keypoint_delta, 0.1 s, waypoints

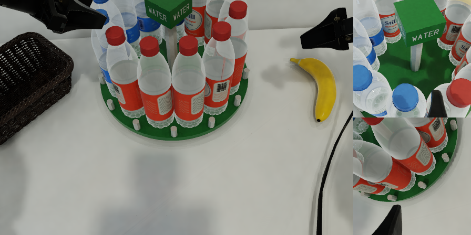R 230 335 360, -53 73 43, 83 34 44, 100. L -144 282 377, 66 66 36, 50 -3 -87, 48. Camera 587, -3 84 54, 100 4 0

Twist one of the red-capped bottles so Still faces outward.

R501500500500501500500501500 L508509503498502496508500491
